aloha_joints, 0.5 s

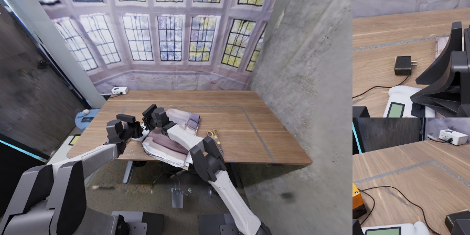R joints 39 151 126 7 -21 -6, 519 237 77, 48 83 -29, 87 -50 0, 32. L joints 9 97 49 23 21 8, 457 264 92, 89 -23 -39, -24 -97 2, 30. Camera 58 16 640, 68 3 -73, 2 -100 -2
[0.151, 1.685, 0.849, 0.405, 0.371, 0.146, 0.40, 0.672, 2.635, 2.205, 0.119, -0.360, -0.105, 0.43]

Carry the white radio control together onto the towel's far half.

[0.142, 1.754, 0.786, 0.514, 0.326, 0.146, 0.40, 0.687, 2.651, 2.145, 0.183, -0.394, -0.115, 0.43]
